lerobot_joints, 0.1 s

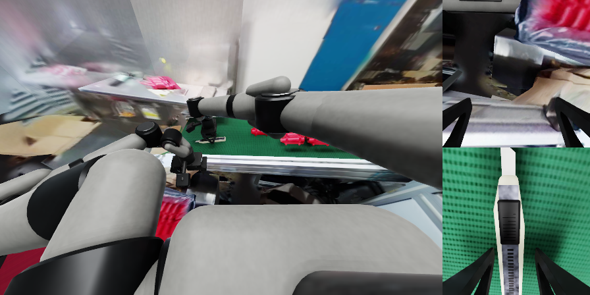R joints -73 -24 -80 -38 2 56 -69, 548 101 -10, 5 -16 -99, 100 -3 5, 44. L joints -4 73 -7 -141 -24 -50 -91, 351 179 -23, 0 -3 -100, -3 100 -3, 89. Torso joints 440. Base. Camera 62 58 428, 69 0 -72, -1 -100 0
{"right_j1.pos": -72.7, "right_j2.pos": -23.6, "right_j3.pos": -79.9, "right_j4.pos": -38.1, "right_j5.pos": 1.9, "right_j6.pos": 55.9, "right_j7.pos": -68.7, "right_grip.pos": 48, "left_j1.pos": -3.8, "left_j2.pos": 72.8, "left_j3.pos": -6.9, "left_j4.pos": -141.0, "left_j5.pos": -23.9, "left_j6.pos": -50.0, "left_j7.pos": -90.9, "left_grip.pos": 99, "t1.pos": 440.0, "forward.pos": 0.0, "left.pos": 0.0, "turn_left.pos": 0.0}

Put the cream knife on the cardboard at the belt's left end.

{"right_j1.pos": -75.7, "right_j2.pos": -22.6, "right_j3.pos": -79.9, "right_j4.pos": -40.4, "right_j5.pos": 3.2, "right_j6.pos": 56.4, "right_j7.pos": -69.9, "right_grip.pos": 50, "left_j1.pos": -3.8, "left_j2.pos": 72.8, "left_j3.pos": -6.9, "left_j4.pos": -141.0, "left_j5.pos": -23.9, "left_j6.pos": -50.0, "left_j7.pos": -90.9, "left_grip.pos": 99, "t1.pos": 440.0, "forward.pos": 0.0, "left.pos": 0.0, "turn_left.pos": 0.0}
